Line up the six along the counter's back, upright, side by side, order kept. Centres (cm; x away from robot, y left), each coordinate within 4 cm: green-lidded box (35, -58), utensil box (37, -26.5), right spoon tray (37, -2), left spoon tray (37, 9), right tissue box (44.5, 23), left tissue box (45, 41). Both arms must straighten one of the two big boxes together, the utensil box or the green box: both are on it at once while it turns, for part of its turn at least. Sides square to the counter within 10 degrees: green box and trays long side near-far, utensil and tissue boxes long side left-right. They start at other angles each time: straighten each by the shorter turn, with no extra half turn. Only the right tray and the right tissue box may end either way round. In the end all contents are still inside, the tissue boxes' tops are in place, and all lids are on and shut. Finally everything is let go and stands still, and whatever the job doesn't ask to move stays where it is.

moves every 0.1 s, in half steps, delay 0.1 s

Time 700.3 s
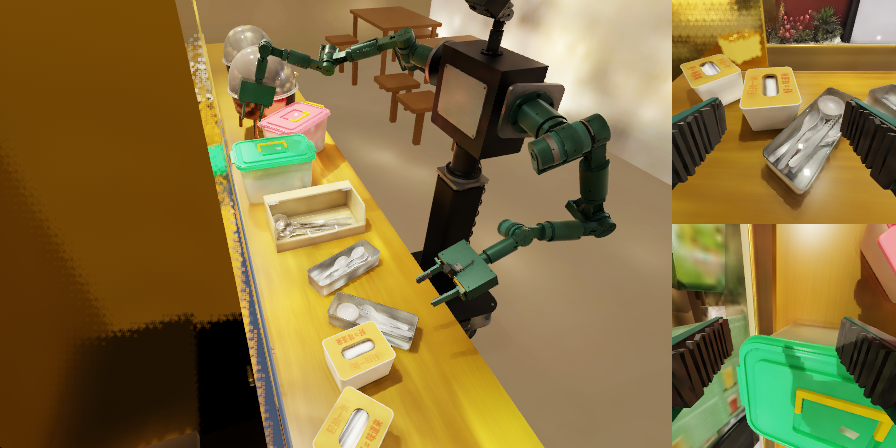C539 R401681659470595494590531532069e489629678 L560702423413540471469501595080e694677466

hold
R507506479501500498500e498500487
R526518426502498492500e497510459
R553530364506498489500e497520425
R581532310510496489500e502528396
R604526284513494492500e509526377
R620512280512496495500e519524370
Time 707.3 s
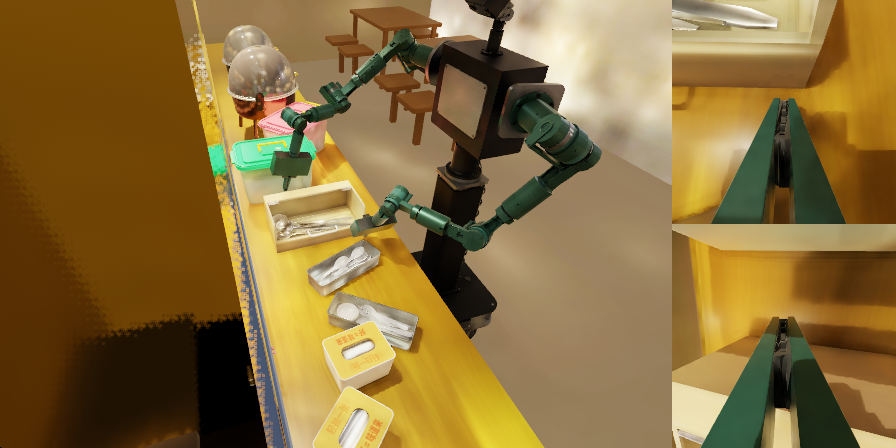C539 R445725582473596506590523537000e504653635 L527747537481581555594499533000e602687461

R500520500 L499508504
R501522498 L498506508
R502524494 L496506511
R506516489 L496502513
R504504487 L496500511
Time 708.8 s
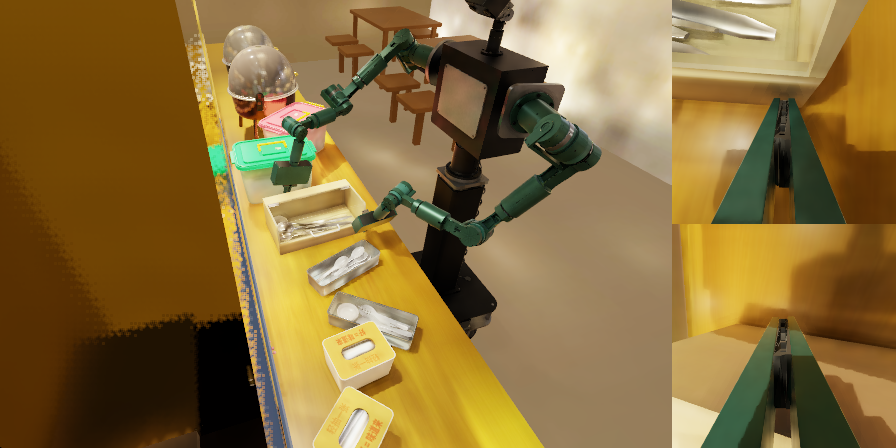C539 R445731574473596499584524549000e506653631 L528748545477582552589496545000e602686465

R497494472496484501500 L505492523503486497500e506502508
R497494472495484503500 L507492525501484496500e502500507
R498494474493486502500 L505492525503486499500
R499494477494486500500 L503492522503488499500
R499496483496490501500 L503494516501490498500
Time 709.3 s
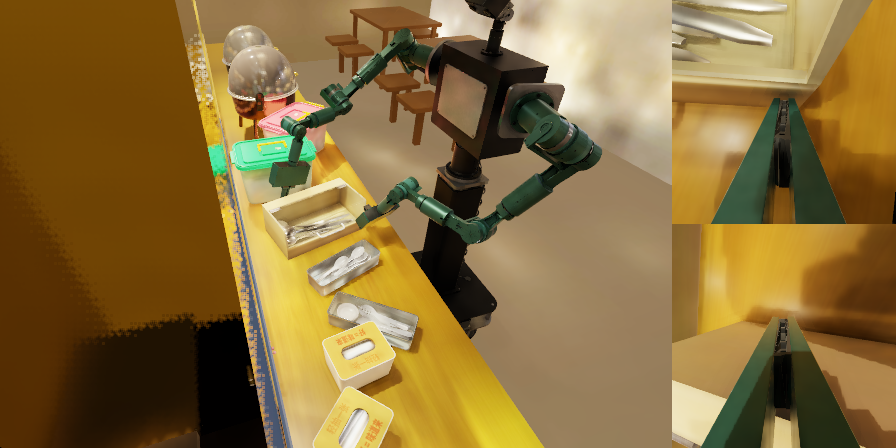C539 R444730567472596490576528559000e506652631 L530746551473582550582492557000e604687469

R499496485497492501500 L501494517503492499500
R501498484497490501500 L501496515503490499500e492496498
R501498484496490501500 L501494515503490499500e489496494
R502498488498494499500 L499496508
R499496489497494501500 L499496510501496498500
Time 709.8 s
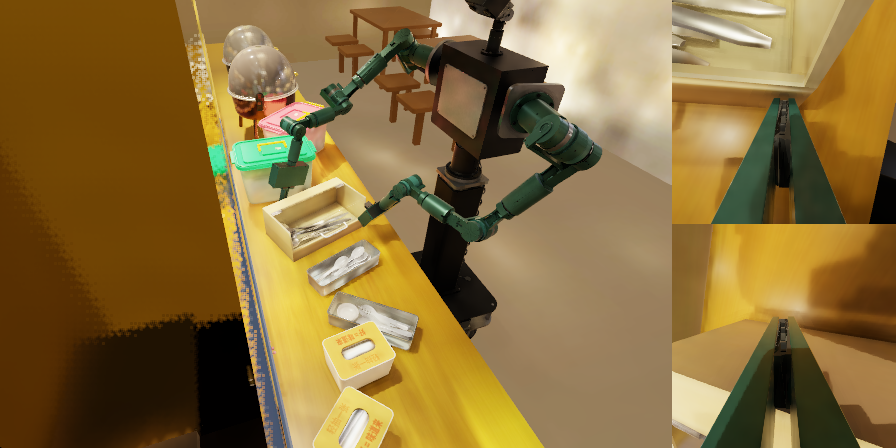C539 R443729563472595485570530565000e506652631 L530745555471582549576489564000e605687471

R501496485497492501500 L500496513501494498500
R502498488497492501500 L500496513502494501500
R501498490497494501500 L501496511502494501500e490496492
R501498490498496499500 L499496508503494499500e483494488
R501498490498494499500 L496496507500496500500
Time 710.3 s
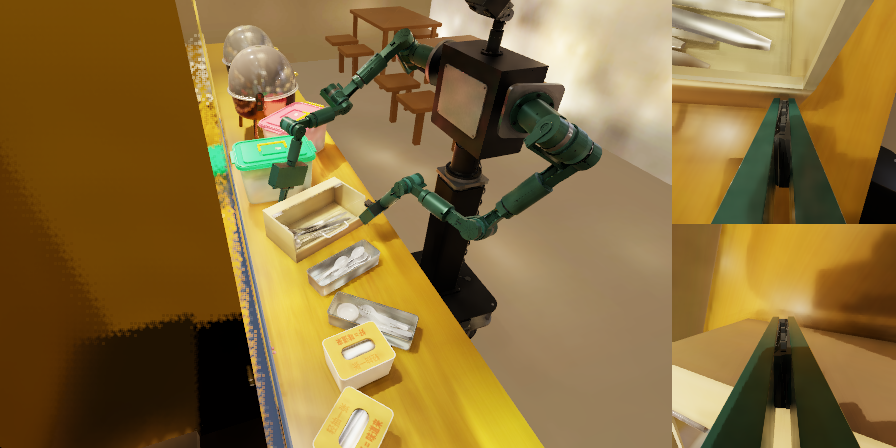C539 R443728561472594482566532568000e506652630 L530744558469582548573488568000e604686472

R503498490497494501500 L499496508500496500500
R502498492 L499496508503496499500
R500498494498496499500 L499498508503496499500e488496492
R500498494 L499498508e484494491
R502498492497496501500 L498496506500498500500
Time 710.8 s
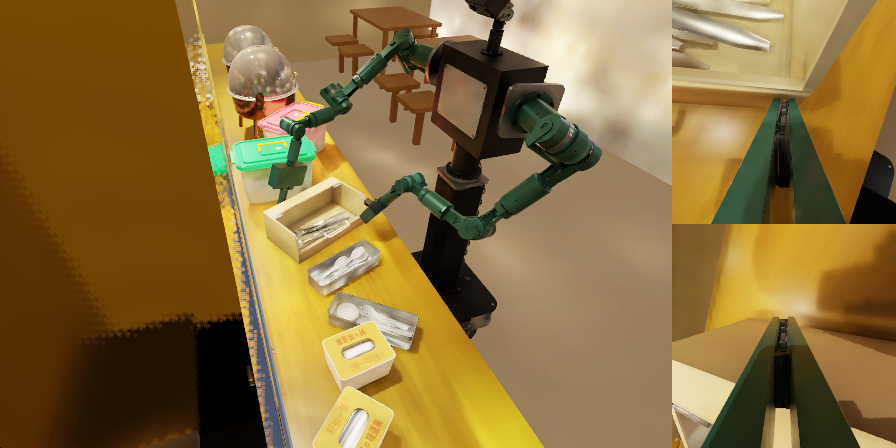C539 R443727559472594479562534570000e506652630 L530744559468582548570487570000e602685472

R502500494 L499498504
L500498500
L503496499
L503498499e489496482
L503498497e486494479
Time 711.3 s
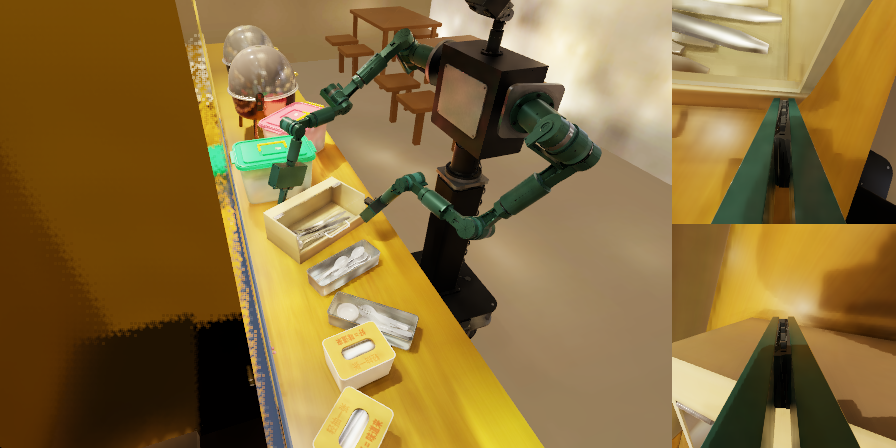C539 R443727558472593478561535571000e506652631 L531743560467582548569486571000e601685471

L502498494
L501498496
L503498497
L503498497
hold
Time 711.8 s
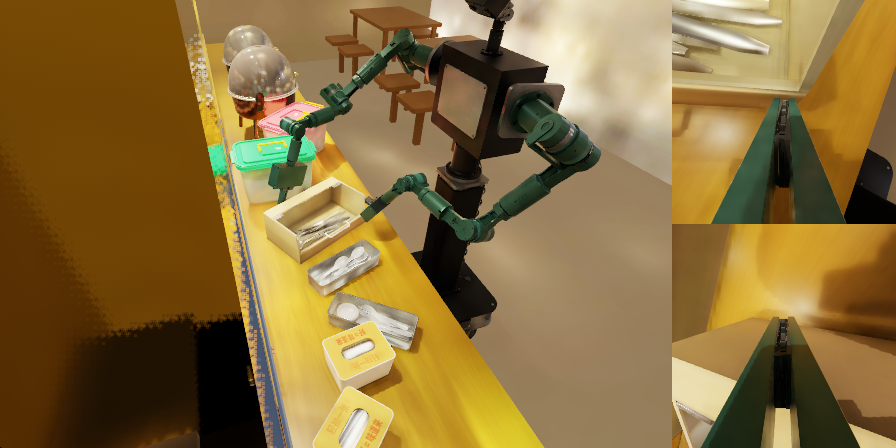C539 R443727558472593478561535571000e506652631 L531742559467581548569487571000e600684468

Le489496488
Le489496488
hold
hold
hold
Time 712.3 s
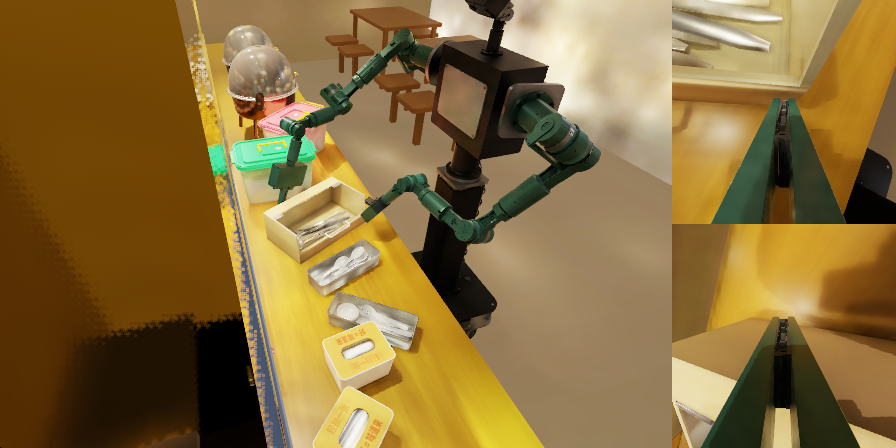C539 R443727558472593478561535571000e506652631 L531742559467582548569486571000e599684467

hold
L501512498
L501524498
L501528498
L502530501
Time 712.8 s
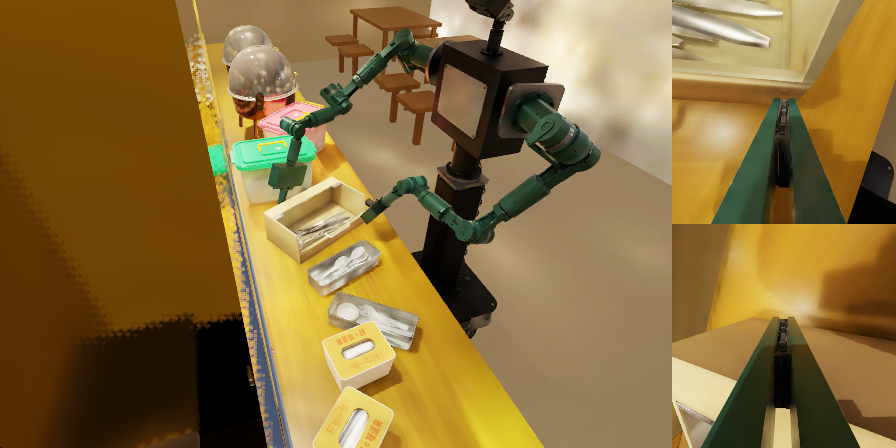C539 R443727558472593478561535571000e506652631 L531745559467581548569486571000e599684467

L502524501
L500512500
L499504502
L496500505e485492495
L494500506e483490494
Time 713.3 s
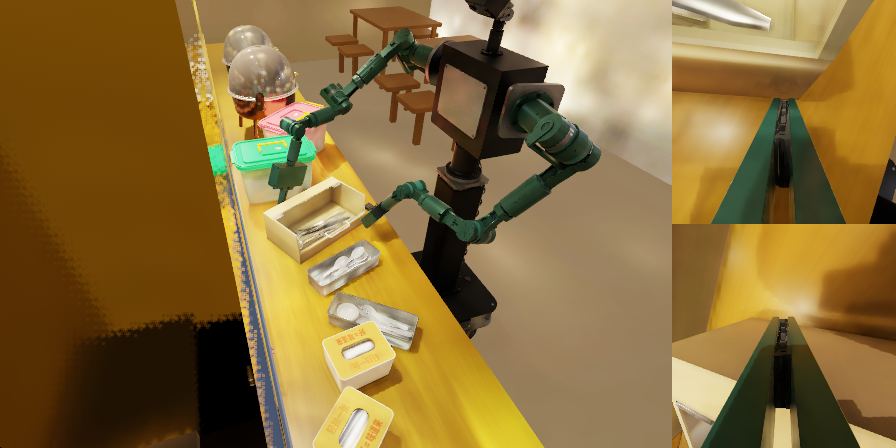C539 R443727558472593478561535571000e506652631 L531749559467581548569486571000e600685468

L492496506
L494496504
R500498494500496500500 L497496510502496501500
R501498490499492502500 L498496514503492499500
R503496484497490503500 L498494518503490499500e494496513
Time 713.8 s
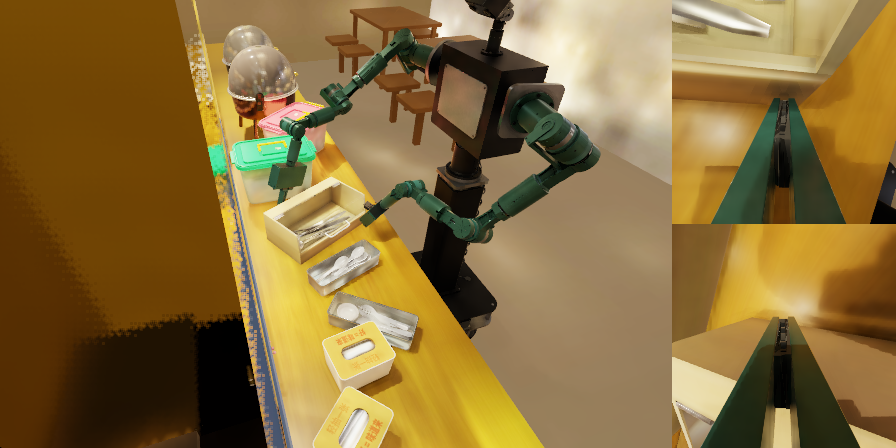C539 R443727557472593477560535572000e506652630 L530749561467581547568486572000e598683469

R501496484495488503500 L498494518503488499500e494494513
R502496482495486503500 L496494520503488499500
R503496478497486503500 L496492526503486497500
R505496478496484505500 L495490528505484497500
R505494478494484504500 L496492526504484499500
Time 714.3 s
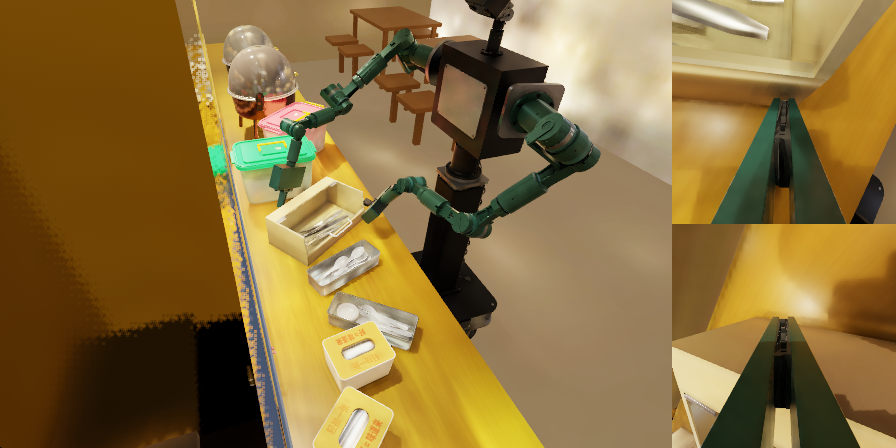C539 R443726552472591470549540578000e506652630 L530748566463581545557482580000e598682475

R505496478495484503500 L494492525504486499500e493490521
R505496478496484505500 L494492525505486497500e486488518
R507496479496484505500 L490490524505486497500
R507496479496484505500 L492490525505486497500
R507496479496484505500 L490490524505486497500
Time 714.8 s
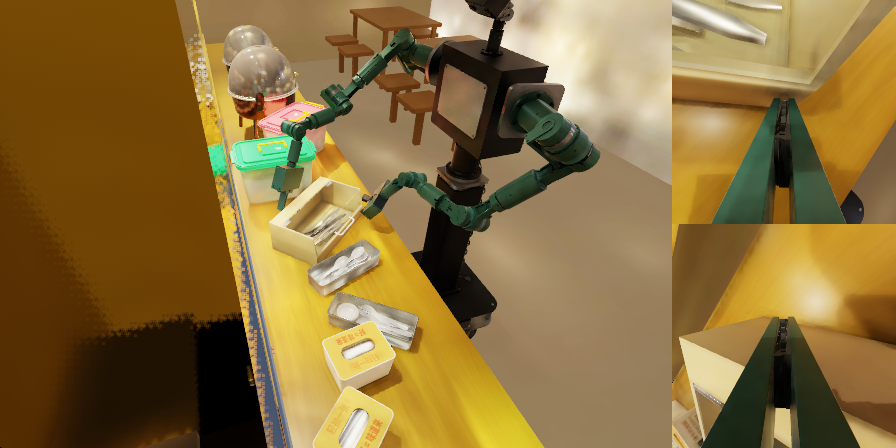C539 R444724546474589462534545582000e506653631 L528746572458581542545478587000e598681482

R508496482494486504500 L488492523504486499500
R508496482494486504500 L489490526504486499500e484482522
R508496482496484505500 L488492523505484497500e479480518
R507496484497486503500 L487492521504488499500
R507498485497488503500 L489492520504490499500
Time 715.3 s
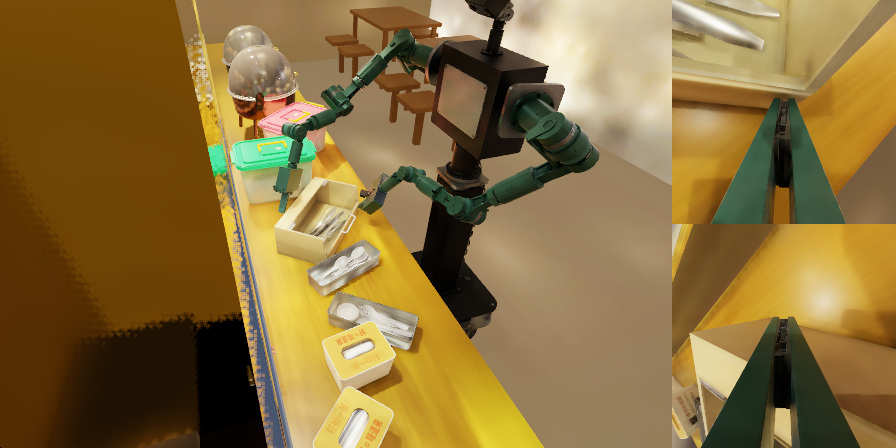C539 R446723540475586455519550585000e507654631 L525744579454580540531473591000e596677488

R495494496499494502500 L504490506502494501500
R481490506 L518486497e488502477
R484490505 L516492495e481498473
R491484503 L513490492
R493478502 L515482492
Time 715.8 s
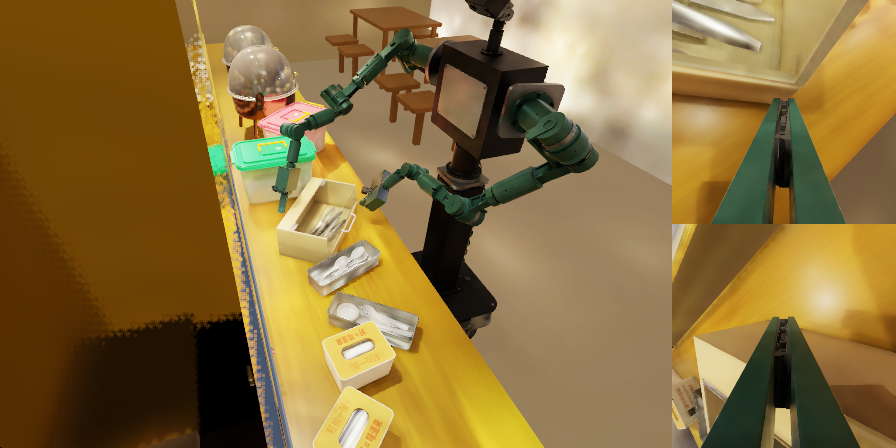C539 R446722540478586454515550585000e506652630 L527741580452579539528472592000e595677487

R493474502 L516480495
R495478503 L515484494
R495476503 L515482494e482496479
R497474503 L516480495e478492478
R497474501 L515480492
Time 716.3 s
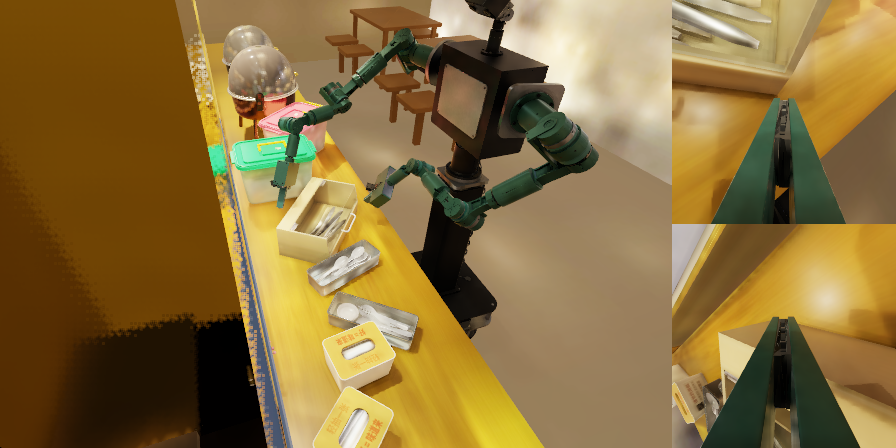C539 R445715539478586453515551585000e505650630 L531735578452579539528471592000e593677484

R497474501 L515478492
R497474501 L515480492
R497484501 L509490497
R499496502 Le487494494
Le485492493
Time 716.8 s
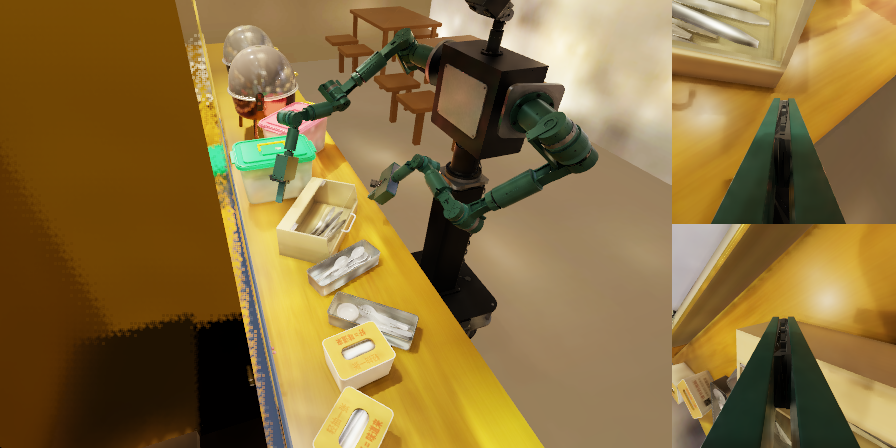C539 R445710539478585453515551585000e503649631 L535731577453579539528472592000e592677481

hold
hold
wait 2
L497498495498504499500e492496491
L490496480494512500500e475488475
L481492460489524501500e454476454
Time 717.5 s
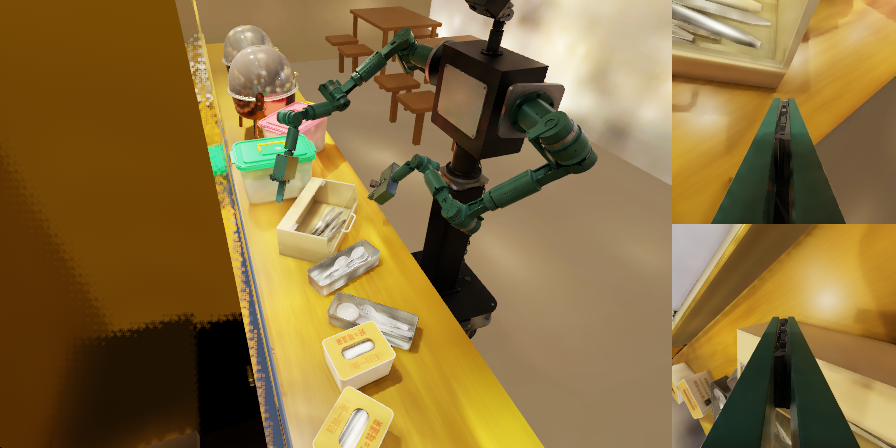C539 R445709539478585453515551585000e503649631 L534731576454579539531473591000e589675479

L476486446485532499500e440464438
L473478434483538501500e433450428
L477470429485540501500e434442424
L482466427485538499500e441436424
L488464435487534500500e451438436
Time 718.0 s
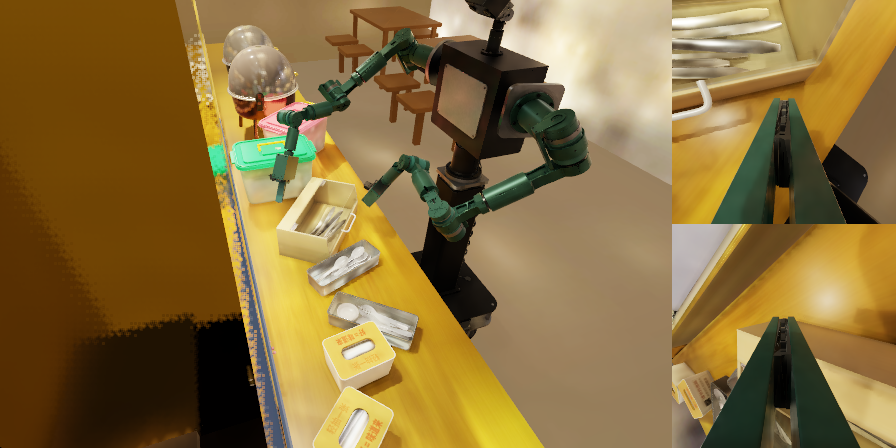C539 R445709539478585453515551585000e503649631 L529726561467585542560485578000e574665463

L493468449492526499500e466448449
L498480468496514501500e479468468
L499492489e493488489
hold
hold
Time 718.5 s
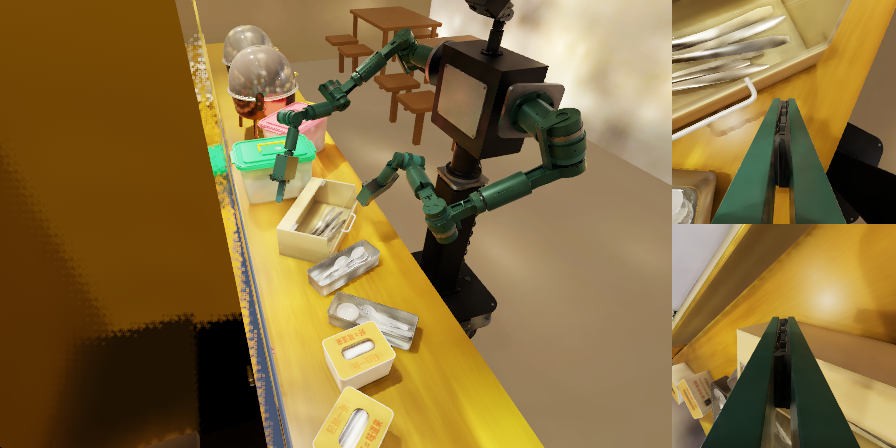C539 R445709539478585453515551585000e503649631 L528720552473587542572489568000e567655452

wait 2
L496506486498502499500e497494491
L487518449494506500500e496486467
L475530402488508498500e496476436
L468536359484510497500e498464409
L466536327485510495500e507452389
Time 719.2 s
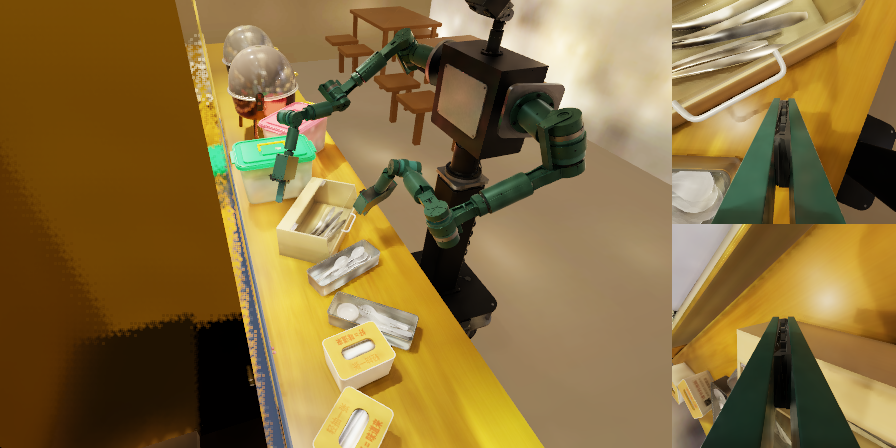C539 R445709539478585453515551585000e503649631 L525725537477590538576493565000e567651443

L470530307487508494500e517446377
L478520302491504495500e530442375
L486510310e541442381
L493500327e547446395
L499494355e546454416
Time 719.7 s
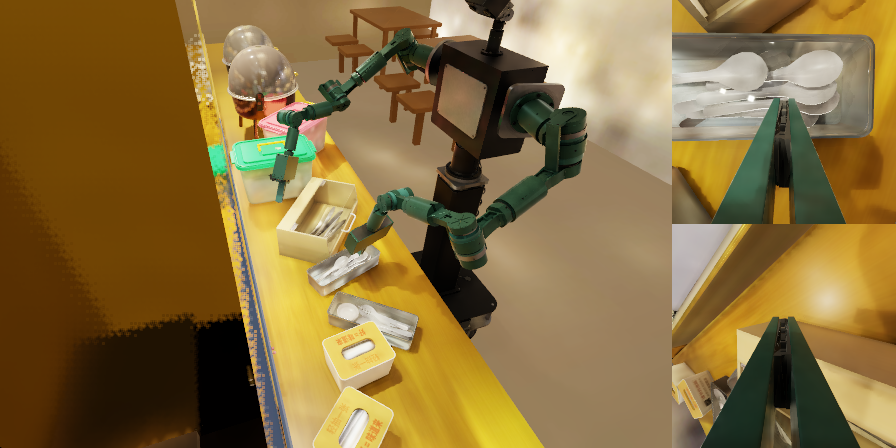C539 R445709539478585453515551585000e503649631 L520731488482593531580495560000e573638413

L503492394501496498500e538466441
L501494437e526482466
L501498477e511494487
L501500496
hold
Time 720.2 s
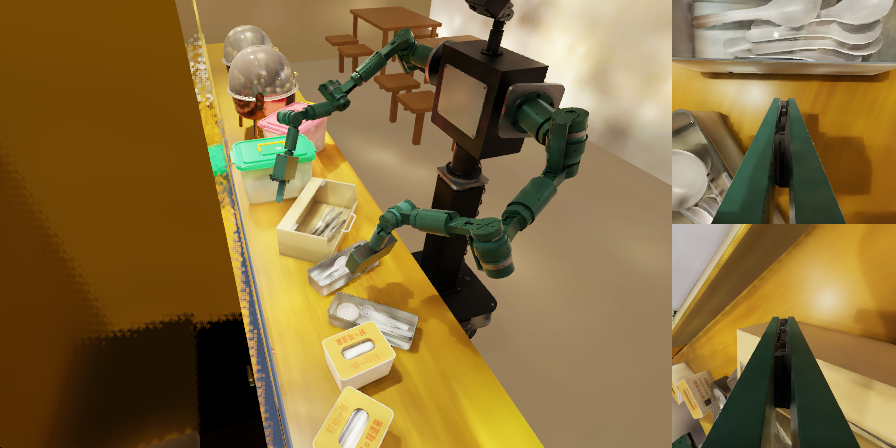C539 R445709539478585453515551585000e504649631 L520730469482593531579494561000e580631401

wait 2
R509502497e502504501
R539502490505496497500e508506494
R578502481510490495500e514508482
R609500476517490493500e521512473
R631498479521490492500e528512465
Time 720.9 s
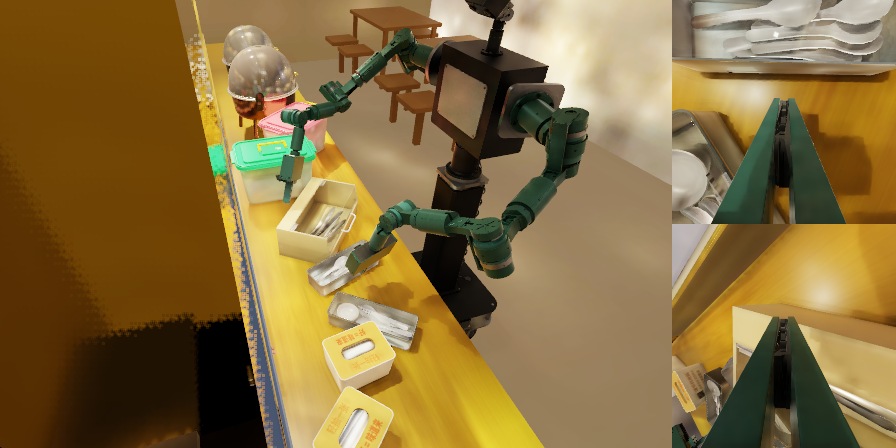C539 R455709537481588457514545588000e505650629 L520730469482593531579494561000e580631401

R640490489524490497500e533514464
R647484500525492500500e538516462
R638474509524498504500e540514460
R632466520523502507500e542514461
R618462526518504510500e539512464
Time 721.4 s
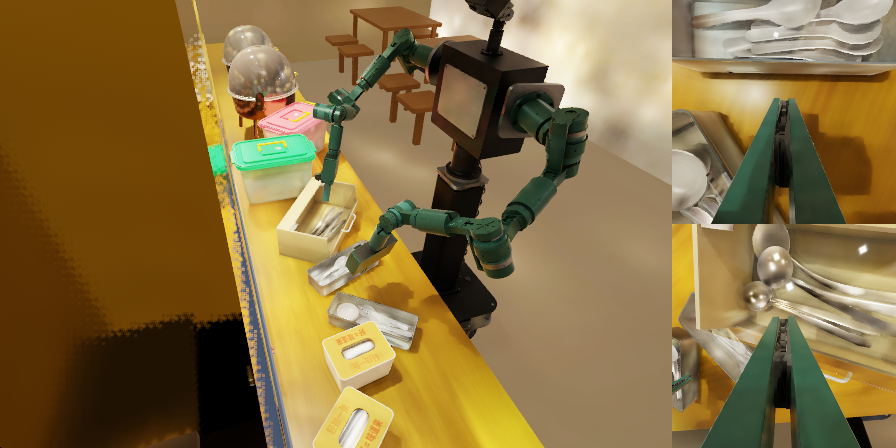C539 R493704537484596477510524596000e514654619 L520730469482593531579494561000e580631401

R602458529513506513500e538510468
R584460532509510511500e535508471
R569462529505510510500e531506476
R549472522504506508500e523504482
R529484514503504505500e514502490
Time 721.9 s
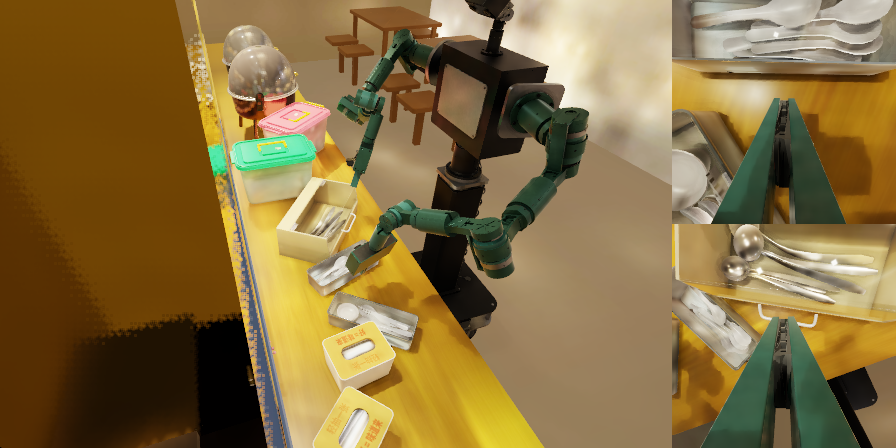C539 R516694544473596489516516597000e523656611 L520730469482593531579494561000e580631401

R511494506e506502496
hold
hold
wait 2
R504524508504504501500e510510501
R516580528514514509500e534536505
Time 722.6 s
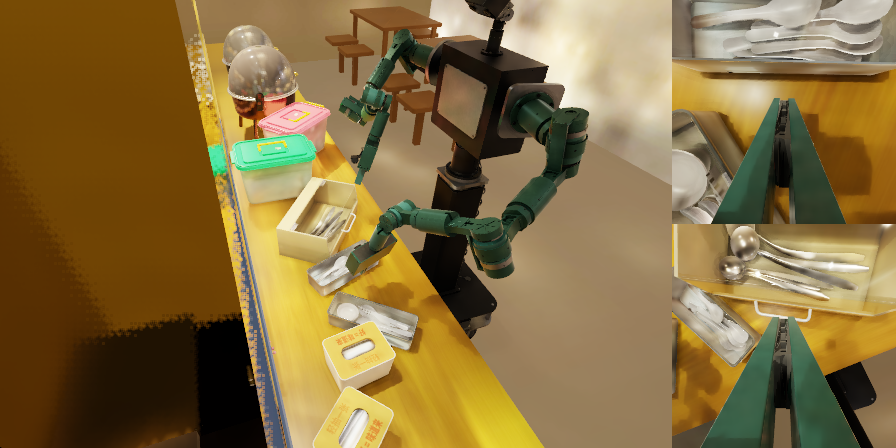C539 R519694546471595491518515597000e526658610 L520730469482593531579494561000e580631401

R533636553525520519500e564562510
R546656572531520529500e585572515
R551640576527516534500e591568517
R550606560517506531500e582554518
R534560536510500522500e554534514
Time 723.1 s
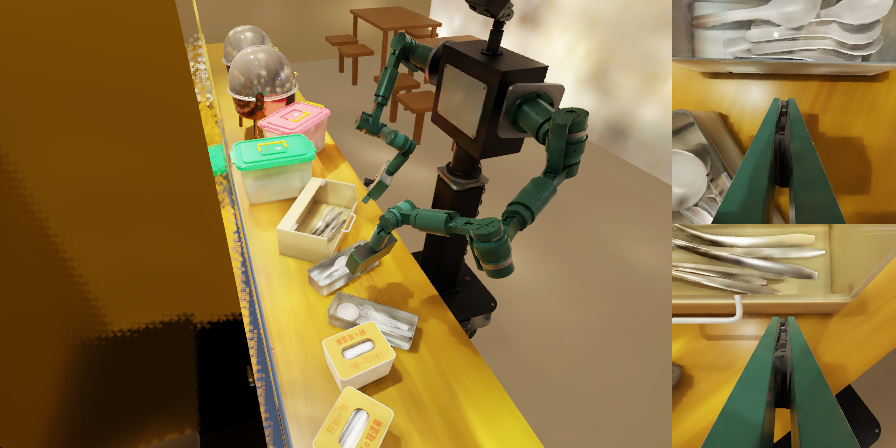C539 R528727562451585517532500595000e542671613 L520730469482593531579494561000e580631401

R517520514503500509500e523512506
R503504503
hold
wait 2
R496510501501500498540
R489520501501500498540
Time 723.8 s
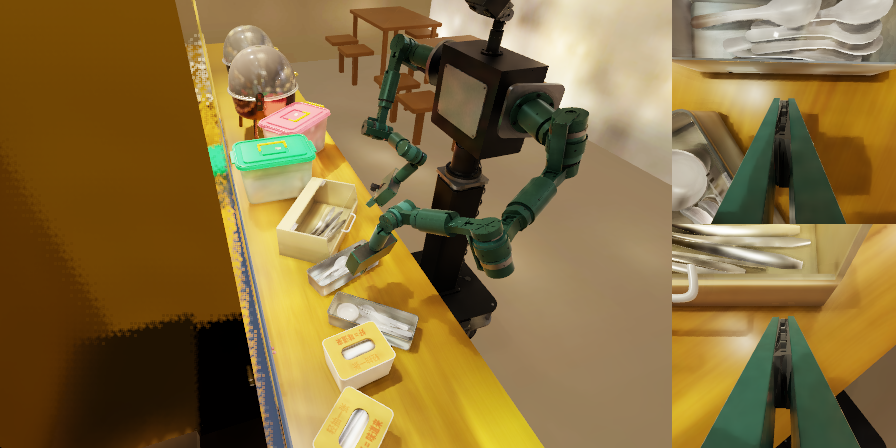C539 R532733565445581519532499595003e549675615 L520730469482593531579494561000e580631401

R487524502500500500540
R488524505500500500540
R489520503500500500540
R489520503500500500530
R488524505500500500518
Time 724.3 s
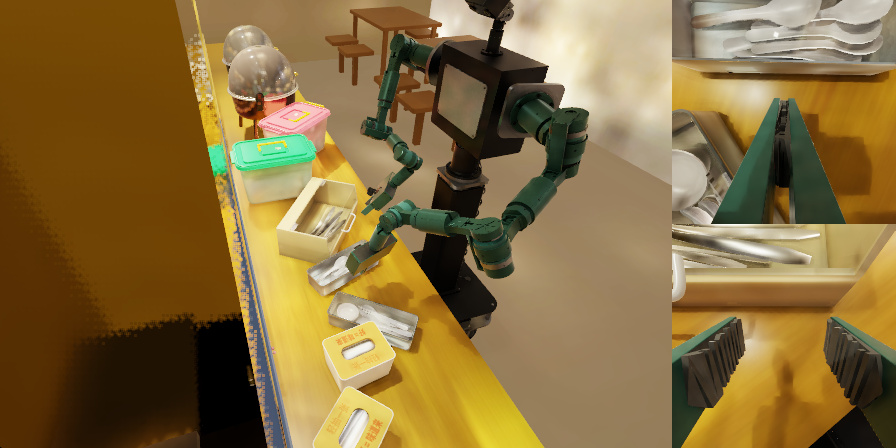C539 R529738565445582518531500595058e548676616 L520730469482593531579494561000e580631401

R488524505500500500507
R486524504
R491514501
R493514502
R491522503
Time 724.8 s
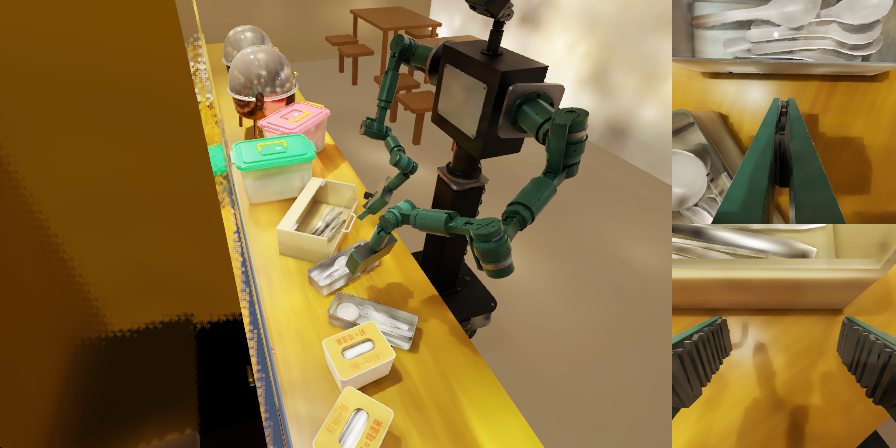C539 R526743566445582518531500595071e547677618 L520730469482593531579494561000e580631401

R491520503e489496501
R488512505e485496501
R485510506
R484504505
R485500506
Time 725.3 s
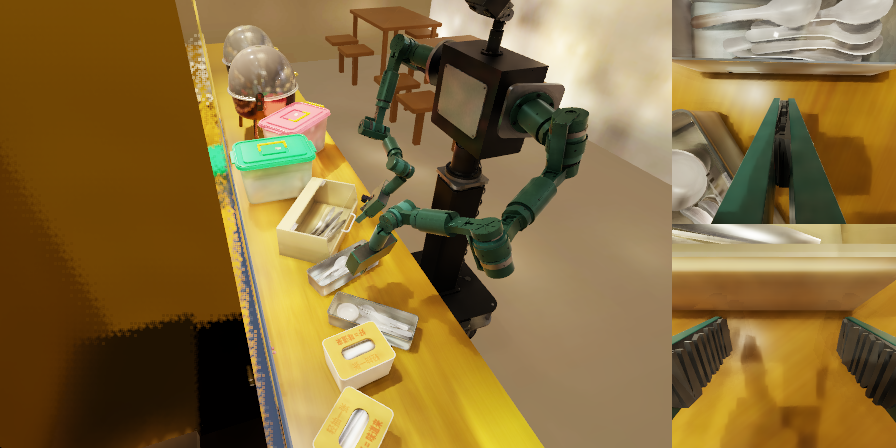C539 R523748567445582519531499595071e545677619 L520730469482593531579494561000e580631401

R488500505
R489500503
R488498505501498498500
R487496508501496498500
R486496512500494500500
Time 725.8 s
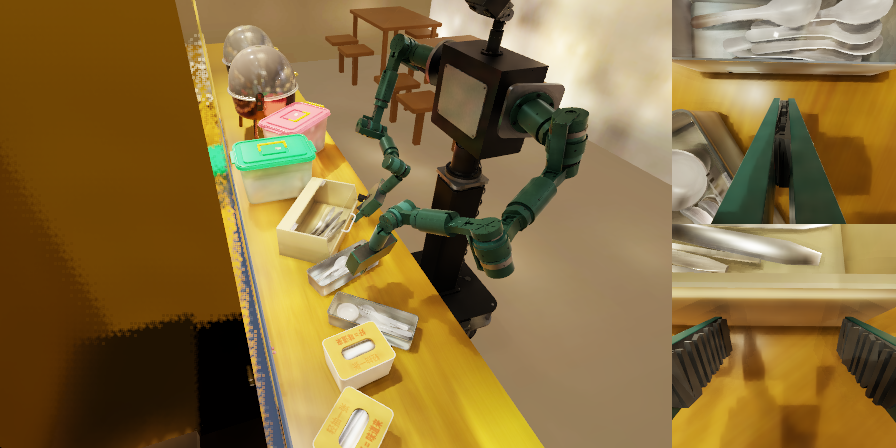C539 R520748568446582518530499595071e543677621 L520730469482593531579494561000e580631401

R483498513500494500500
R479496514500492500500
R474496515500492500500
R481498513
R482498511499494502500
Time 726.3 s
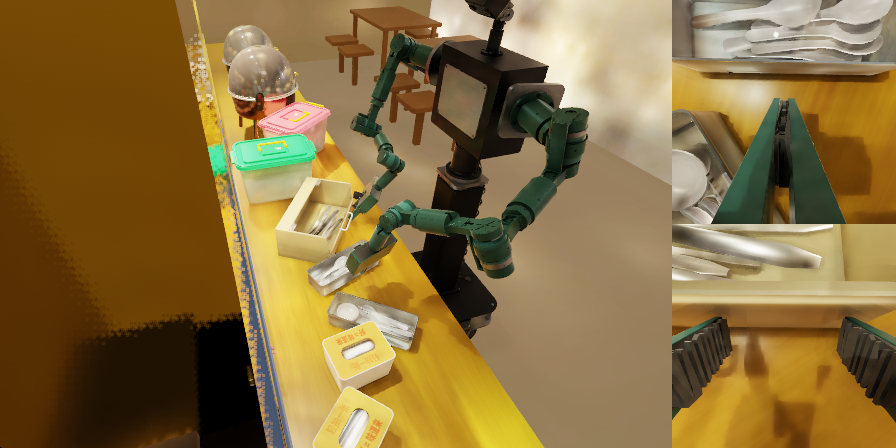C539 R516747571446583514525500597071e537678627 L520730469482593531579494561000e580631401

R479500514500490500500
R474498515502490501500
R482498511
R482498511500494500500
R477498512500492500500
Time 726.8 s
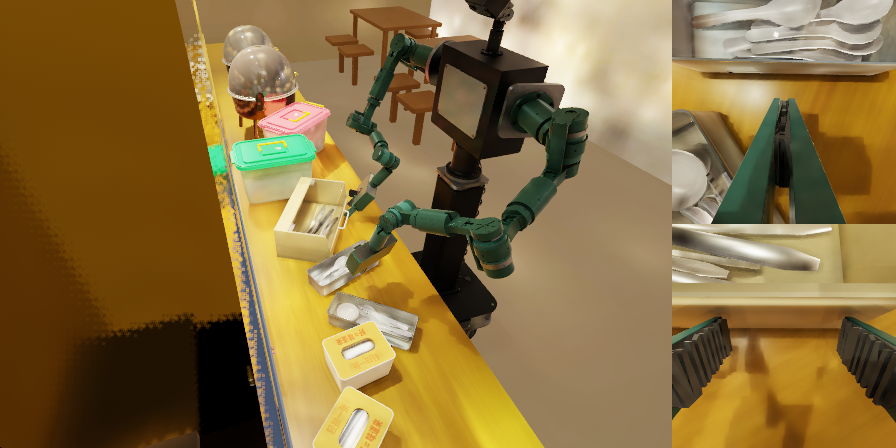C539 R511746574445583511519500598071e532678632 L520730469482593531579494561000e580631401

R472498514500492500500
R475498513500492500500
R472498514501492503500
R473498512501490503500
R473498512500490500500
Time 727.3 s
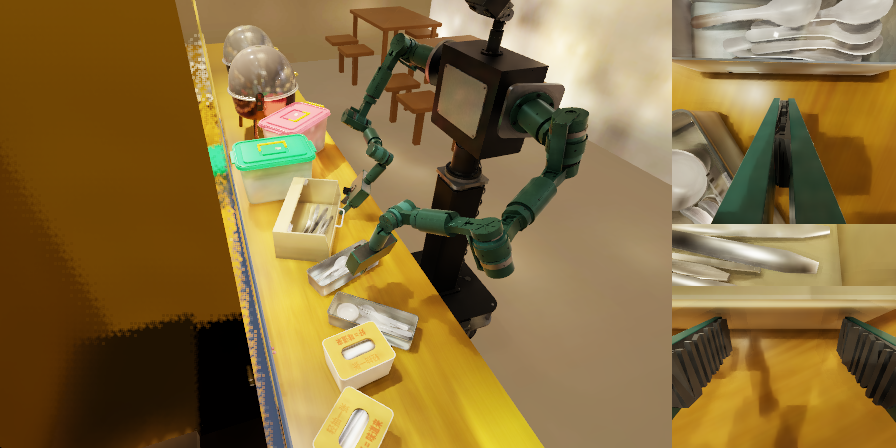C539 R504746578444583507511500599071e527677639 L520730469482593531579494561000e580631401

R473498512500492500500
R474498510500492500500
R471498512499492502500
R471496512499492502500
R474496510502490501500
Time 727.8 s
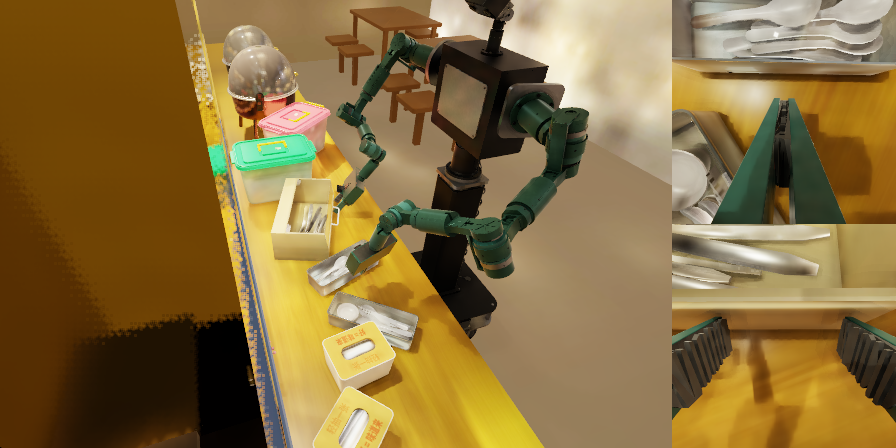C539 R498745580443582502503501600071e521675646 L520730469482593531579494561000e580631401

R472498510502490501500
R472498510499492502500
R470496509499492502500
R474498508500492500500
R472498510501492503500
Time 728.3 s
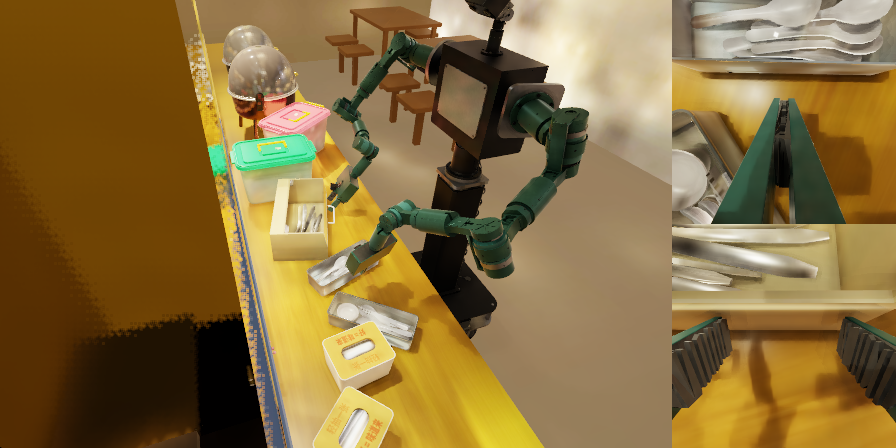C539 R491745583443582497495500600071e516672652 L520730469482593531579494561000e580631401

R470498507501492503500
R470496507499490502500
R472496508499490502500
R473498506501492503500
R471498505502492501500
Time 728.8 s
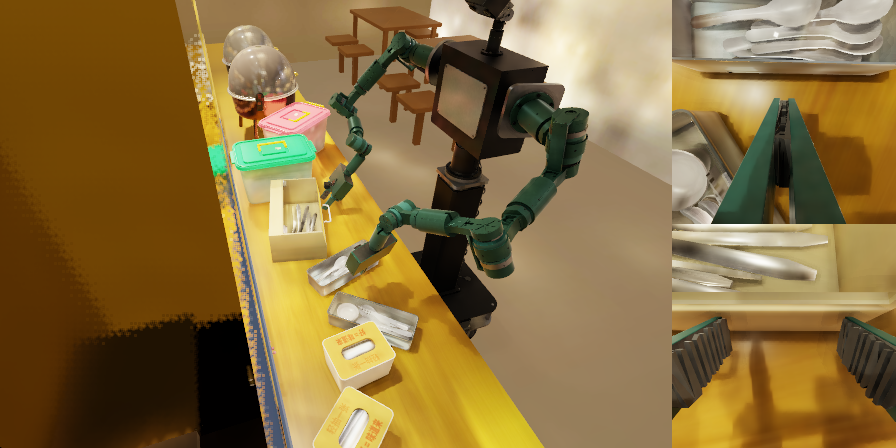C539 R484744585442581492487500599071e512669657 L520730469482593531579494561000e580631401

R469498505502492501500
R471496505499492502500
R471496505499492502500
R471498505501492503500
R472498503501490503500
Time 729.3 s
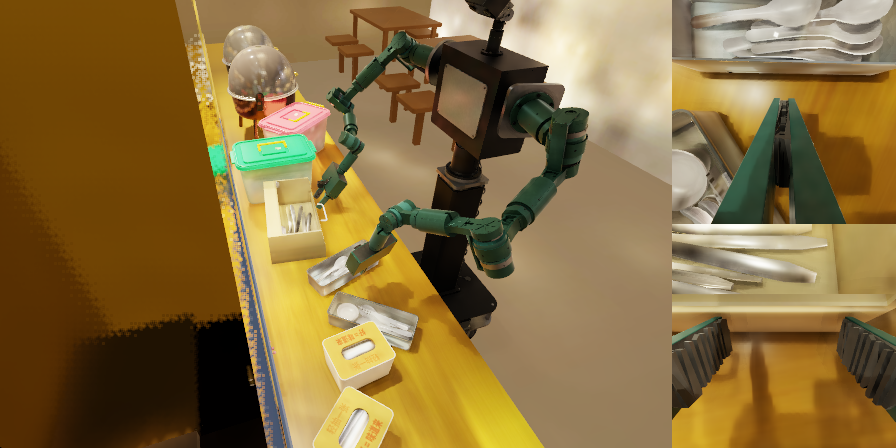C539 R477744586442581488480500598071e509666661 L520730469482593531579494561000e580631401

R480498502499494502500
R479498501499494502500
R474498502501492503500
R476496503501494503500
R481496500501494503500
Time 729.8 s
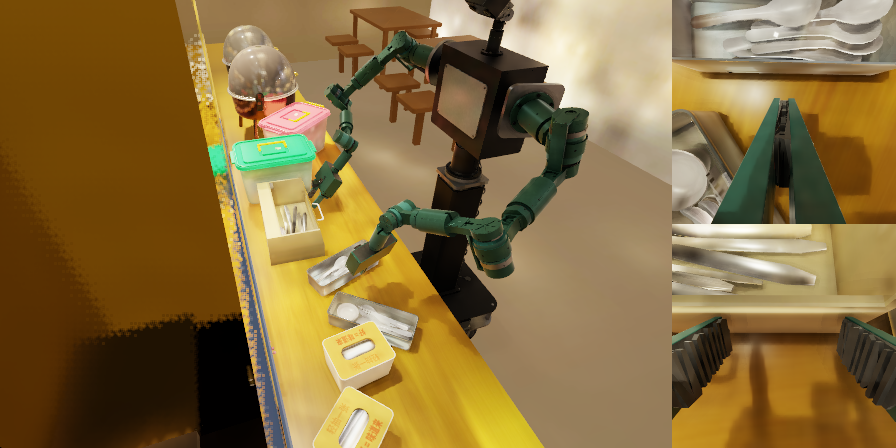C539 R471744586442580485473499596071e506663664 L520730469482593531579494561000e580631401

R499494504
R515488507
R521488507
R519486506
R519482506
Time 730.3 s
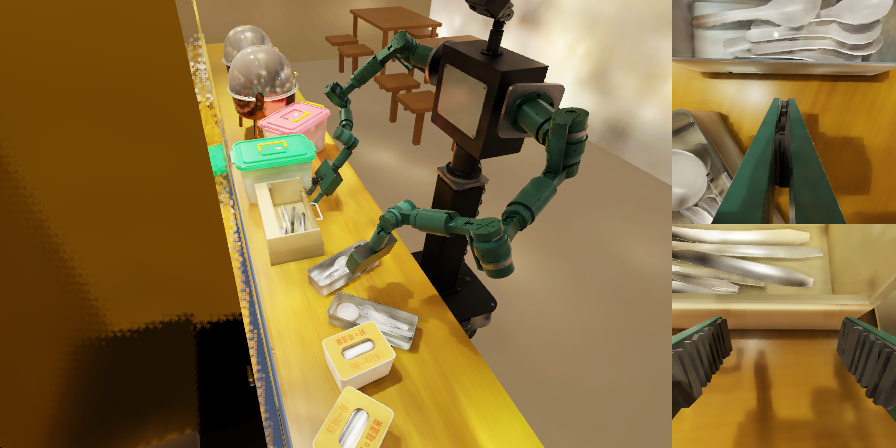C539 R471740587441579483471499596071e506662666 L520730469482593531579494561000e580631401

R517480506
R517480506
R515482505
R513480504
R515478505
